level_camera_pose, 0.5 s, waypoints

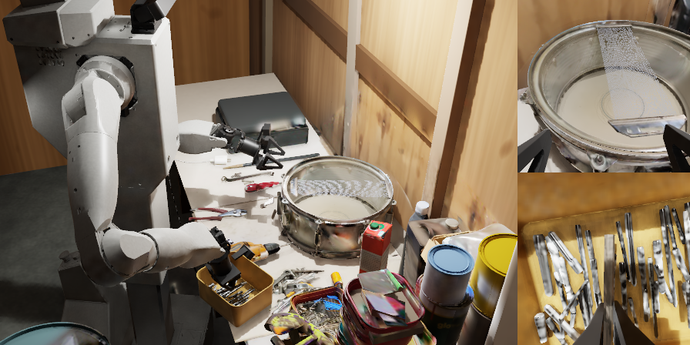R -88 1335 1336, 21 97 14, 56 0 -83, 8. L 76 1157 1772, 93 36 -13, -13 -2 -99, 89. Camera 1383, 0 56 83, 100 0 0
R478834584521597514556500417008 L519789693593536487487498401089

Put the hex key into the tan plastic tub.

R478837585521597514556500417000 L519789692
